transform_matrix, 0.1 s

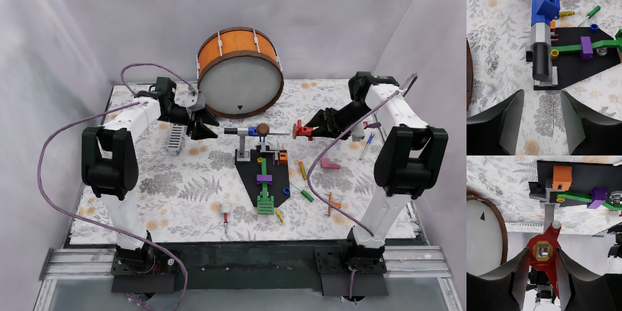R 377 -216 155, 5 51 -86, -100 3 -4, 28. L 385 96 165, -5 -96 -27, -100 5 -1, 43. Camera -126 23 853, 51 2 -86, 0 -100 -2
right matrix: -0.004 -0.999 0.051 0.377 -0.861 0.029 0.508 -0.216 -0.509 -0.042 -0.860 0.155; gripper: 0.028
left matrix: -0.024 -0.999 -0.047 0.385 -0.268 0.052 -0.962 0.096 0.963 -0.011 -0.269 0.165; gripper: 0.043

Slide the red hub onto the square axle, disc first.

right matrix: -0.017 -0.999 0.029 0.373 -0.860 0.029 0.509 -0.217 -0.510 -0.017 -0.860 0.152; gripper: 0.000
left matrix: -0.022 -0.999 -0.048 0.385 -0.268 0.052 -0.962 0.096 0.963 -0.008 -0.269 0.165; gripper: 0.044
